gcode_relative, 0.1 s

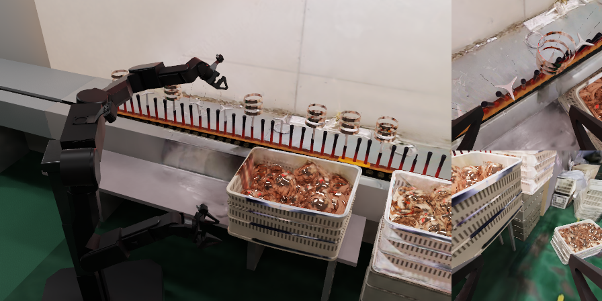R 557 -239 280, 93 -3 -36, -3 -100 0, 99. L 661 469 537, 62 32 -72, 46 -89 0, 99. Base. Camera 423 -1375 1425, 12 82 -56, 99 -14 0

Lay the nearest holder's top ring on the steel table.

T2 G91 G1 X0.0 Y0.0 Z0.0 A0.0 B0.0 C0.0 S99.0
M100 (base) 4.6 -2.4 0.0
